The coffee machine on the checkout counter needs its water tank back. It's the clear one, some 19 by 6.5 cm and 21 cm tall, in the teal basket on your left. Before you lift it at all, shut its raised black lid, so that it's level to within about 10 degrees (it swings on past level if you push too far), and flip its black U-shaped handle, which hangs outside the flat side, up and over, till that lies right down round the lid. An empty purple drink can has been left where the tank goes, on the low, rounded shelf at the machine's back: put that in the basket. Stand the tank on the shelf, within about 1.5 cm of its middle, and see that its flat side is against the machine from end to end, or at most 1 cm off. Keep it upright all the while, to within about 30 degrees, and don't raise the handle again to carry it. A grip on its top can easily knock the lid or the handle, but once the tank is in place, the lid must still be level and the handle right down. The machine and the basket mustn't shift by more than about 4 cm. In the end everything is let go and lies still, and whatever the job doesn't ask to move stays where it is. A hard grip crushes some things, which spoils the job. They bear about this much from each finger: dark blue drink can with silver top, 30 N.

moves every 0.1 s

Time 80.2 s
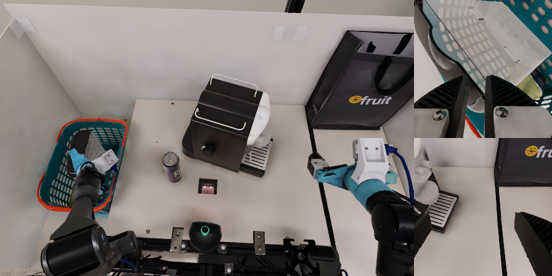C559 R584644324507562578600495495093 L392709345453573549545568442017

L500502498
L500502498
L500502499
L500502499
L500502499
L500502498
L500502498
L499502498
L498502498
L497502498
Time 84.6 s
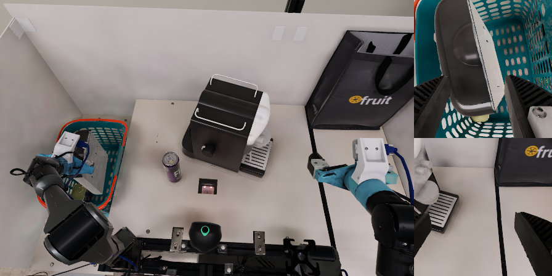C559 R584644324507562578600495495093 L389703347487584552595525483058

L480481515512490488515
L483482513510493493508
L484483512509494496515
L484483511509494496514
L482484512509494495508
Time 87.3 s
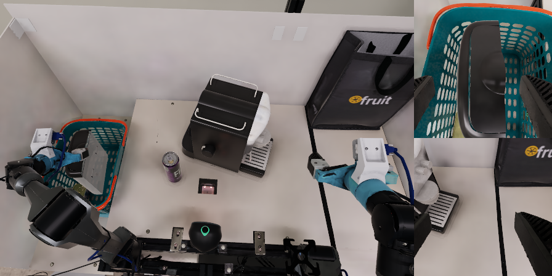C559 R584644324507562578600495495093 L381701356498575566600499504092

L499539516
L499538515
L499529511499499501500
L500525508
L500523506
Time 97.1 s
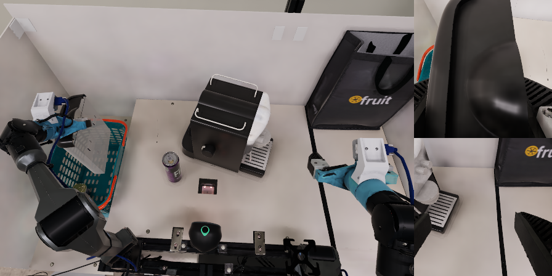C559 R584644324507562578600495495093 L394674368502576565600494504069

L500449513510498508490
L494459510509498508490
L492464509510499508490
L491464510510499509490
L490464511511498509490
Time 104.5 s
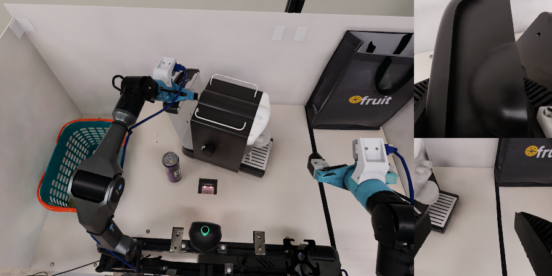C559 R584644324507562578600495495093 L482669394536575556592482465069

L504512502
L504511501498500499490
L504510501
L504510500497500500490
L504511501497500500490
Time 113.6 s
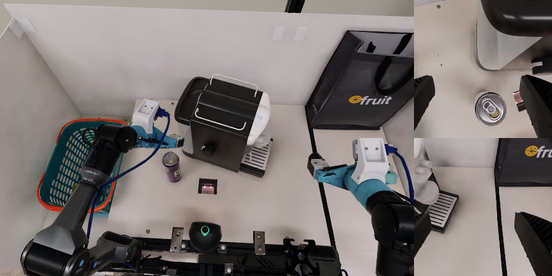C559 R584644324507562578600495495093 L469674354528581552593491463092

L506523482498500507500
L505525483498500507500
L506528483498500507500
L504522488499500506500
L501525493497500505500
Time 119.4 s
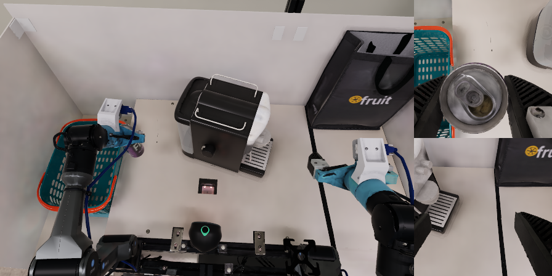C559 R584644324507562578600495495093 L439672355506583555599501489056

L468500509500495499500
L461500511500494499500
L470501509500496500500
L470502509500497500500
L466502509499496500500
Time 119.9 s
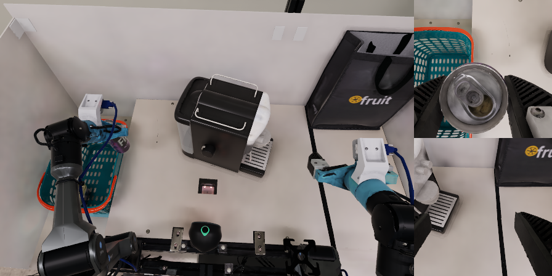C559 R584644324507562578600495495093 L425671359502583556600500496056

L460502510500495499500
L470503508500497499500
L470505507499498499500
L466506507499498500500
L460507508499497500500
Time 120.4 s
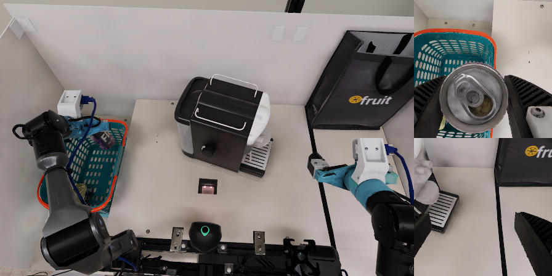C559 R584644324507562578600495495093 L412671362499583556600500501056

L470507506
L470509506
L466511506499499499500
L461513506498498499500
L463522505497498499500
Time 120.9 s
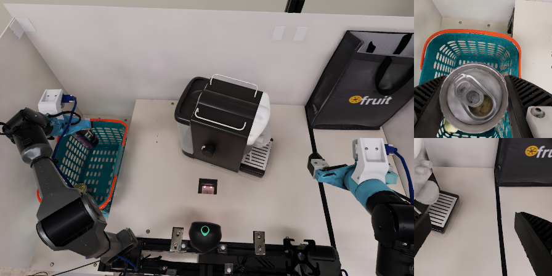C559 R584644324507562578600495495093 L397674365497583555600500505056

L468531505496499498500
L476531504497500498500
L482535505497500499500
L487539505497499500500
L491546503496499500500
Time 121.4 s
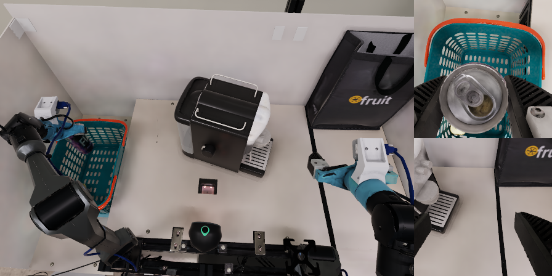C559 R584644324507562578600495495093 L387686366498586551600499506056

L494537502497499499500
L495537501497500499500
L496540501
L496547501497500500500
L497536501
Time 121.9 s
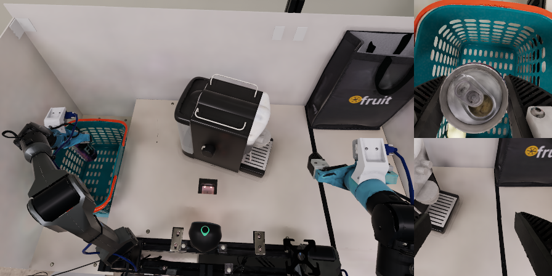C559 R584644324507562578600495495093 L385701367498588547600499505056

L498536501
L499539501
L500543500
L500547500
L500547500
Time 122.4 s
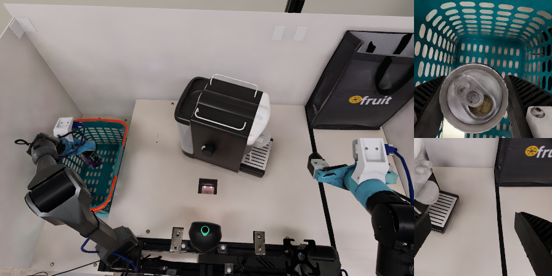C559 R584644324507562578600495495093 L385717367498589546600499505056

L500543500
L500539499
L501534498
L501529498
L501525497
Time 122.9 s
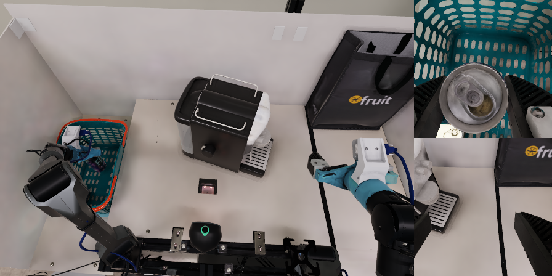C559 R584644324507562578600495495093 L385730368498588547600499505056

L501519497
L502517497
L502516496
L502516496
L503517496
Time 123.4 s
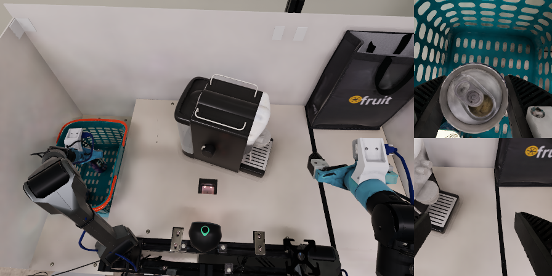C559 R584644324507562578600495495093 L385734368498588548600500505056

L503515496
L503514495
L503513495
L503512495
L503510495497499498500
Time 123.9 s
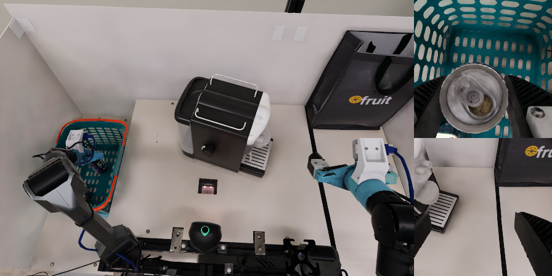C559 R584644324507562578600495495093 L385736368498588548600500505056

L503509495497499498500
L503508495
L502506496
L502506497
L502505497
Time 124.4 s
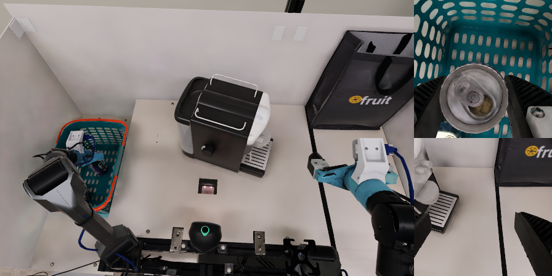C559 R584644324507562578600495495093 L385737367498589546600499507056

L502503498
L502503498
L502503498
L502503498
L501502499
L501502499
L501502499
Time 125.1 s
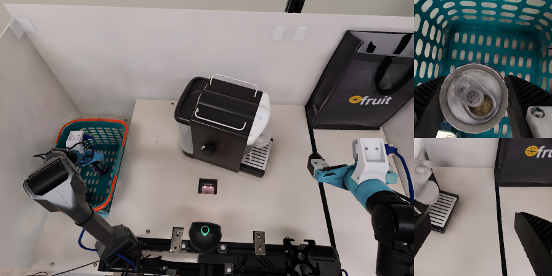C559 R584644324507562578600495495093 L385737367498589546600499507056

L501502499
L501502499
L501502499
L501502499
L501502499
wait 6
L501500499500500500515
L501499499500500500515
L500498500500500500522
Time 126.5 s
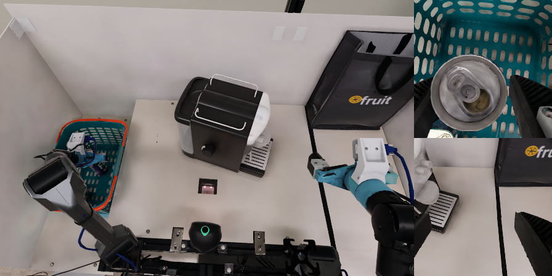C559 R584644324507562578600495495093 L386739366499590544600498507069

L497493503502500502514
L496491505502500502507
L496490505502500502500
L496490505503499501500
L496490505503499502500
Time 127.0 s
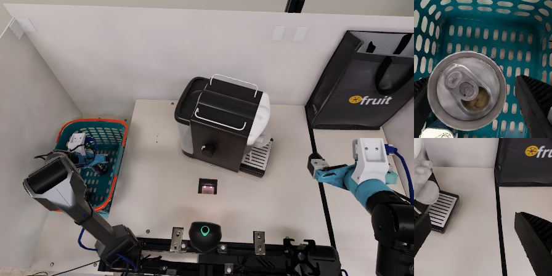C559 R584644324507562578600495495093 L386740365499590544600498506082

L496485504502499502500
L497481502
L499471499
L500462497
L500452494501500500500
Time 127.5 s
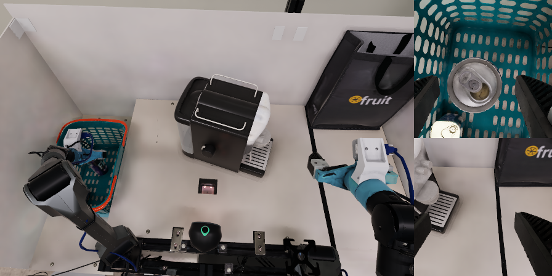C559 R584644324507562578600495495093 L385732366497589545600500506082

L500446492502499500500
L500442488503497500500
L500440485504496500500
L500439483506495501508
L500438482507495501508
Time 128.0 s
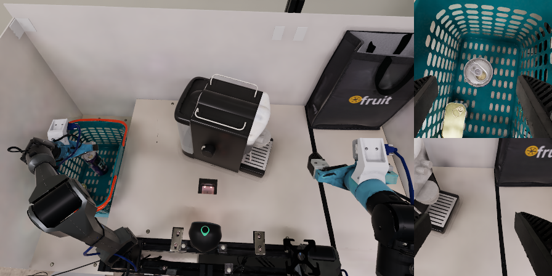C559 R584644324507562578600495495093 L386705361496586551600499509087

L500441482506495501507
L500444483506495501500
L500457487504495500500
L500469490503496500500
L499483494502498500500
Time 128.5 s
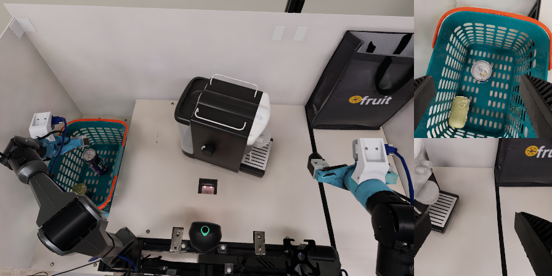C559 R584644324507562578600495495093 L386687356492582557599499515091

L499492497
L498496499
L498497500
L499497500
L499497500
L499497500
L499497500
L499498500
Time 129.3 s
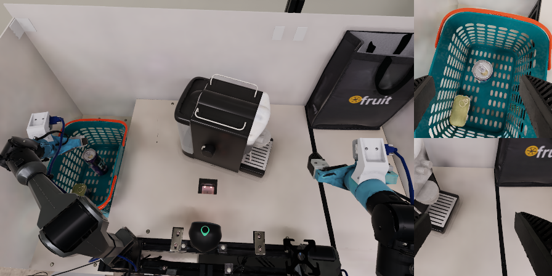C559 R584644324507562578600495495093 L385686355492582557599499515091

hold
hold
hold
hold
hold
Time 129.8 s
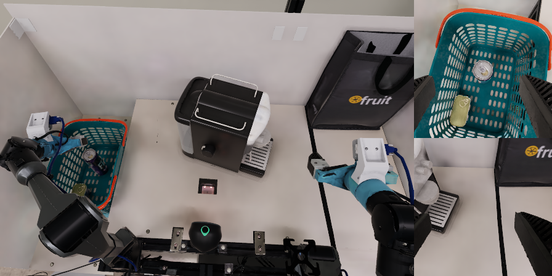C559 R584644324507562578600495495093 L385685355491582557599500515091

hold
hold
hold
hold
hold
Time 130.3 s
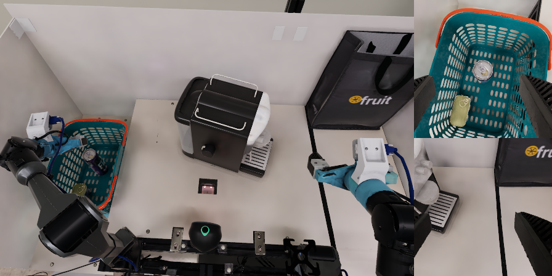C559 R584644324507562578600495495093 L385685355491582557599500515091

hold
hold
hold
hold
hold
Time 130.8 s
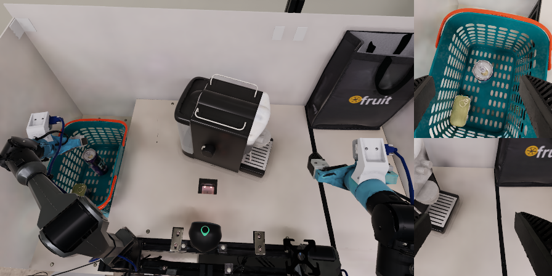C559 R584644324507562578600495495093 L385685355491582557599500515091

done
